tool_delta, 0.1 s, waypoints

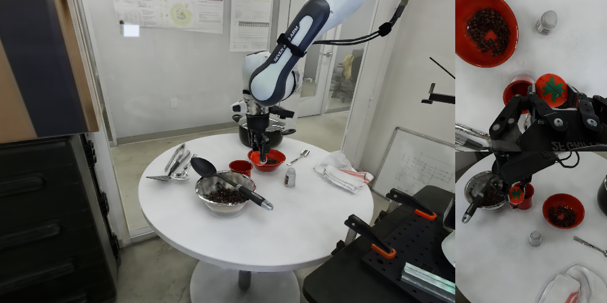R 114 385 745, 10 100 -2, 31 -5 -95, 54. Camera 520, 0 44 90, 100 -1 0

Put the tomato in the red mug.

R457449514505492473460
